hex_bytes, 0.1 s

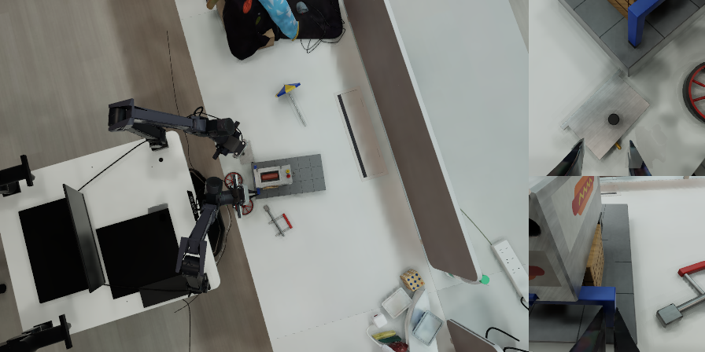R -36 1406 59, 94 32 12, 13 1 -99, 7. L -113 1401 239, 50 83 -25, -54 7 -84, 39. Camera 1469, 0 100 9, 100 0 0

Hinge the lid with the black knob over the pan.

800800800800800800FFF800800800800800800948
